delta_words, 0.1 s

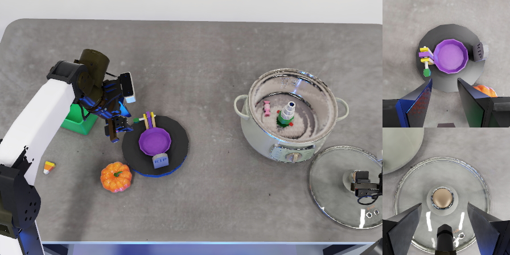R 454 799 296, 2 85 53, 100 0 -3, 65. L -150 760 434, 41 91 10, 21 1 -98, 37. Camera 904, 1 88 48, 100 -1 0

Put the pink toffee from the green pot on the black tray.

R right 0 open 1 L right 6 up 1 away 13 tipnear 1 ccw 2 open 1
